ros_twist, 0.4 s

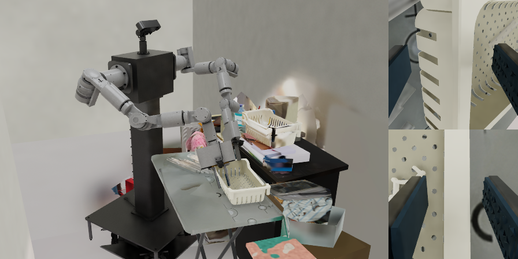R 660 -246 60, 45 -20 -87, -66 -73 -17, 34. L 601 -16 75, 52 -46 -72, 53 -48 70, 56. Camera 1381 -1537 856, -53 78 -34, 83 56 0

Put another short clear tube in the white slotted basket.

right_twist: {linear: {x: -0.017, y: 0.009, z: 0.035}, angular: {x: 0.00, y: 0.00, z: 0.00}}
right_gripper: {position: 0.035}
left_twist: {linear: {x: -0.016, y: 0.014, z: 0.054}, angular: {x: 0.00, y: 0.00, z: -0.01}}
left_gripper: {position: 0.036}
